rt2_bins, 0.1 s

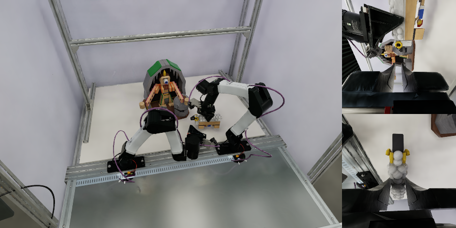R 175 -196 102, 6 24 -97, 98 -17 2, 38. L 109 -83 105, 91 -41 -1, 0 1 -100, 16. Camera -687 178 999, 72 -13 -69, -18 -98 0

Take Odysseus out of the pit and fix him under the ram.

0 128 127 126 128 128 128 255 128 128 128 128 128 128 208
